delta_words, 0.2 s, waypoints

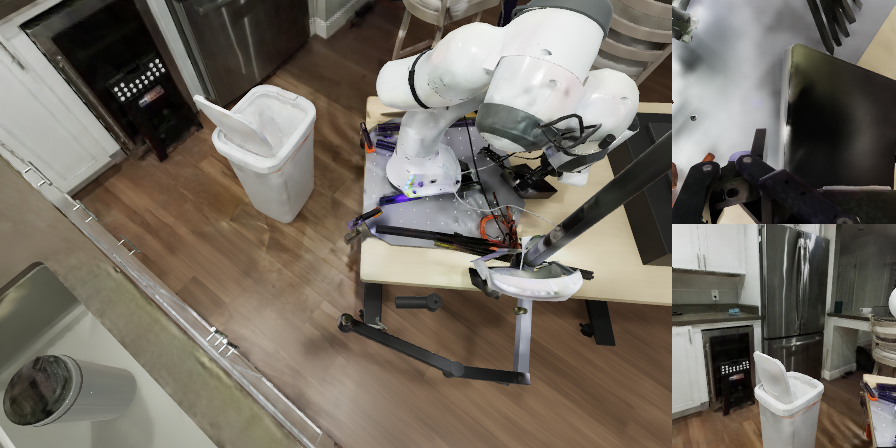R 570 916 604, -13 98 18, 80 0 60, 88. Camera 773, 0 89 45, 100 0 0

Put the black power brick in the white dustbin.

R right 3 down 11 away 4 tipaway 0
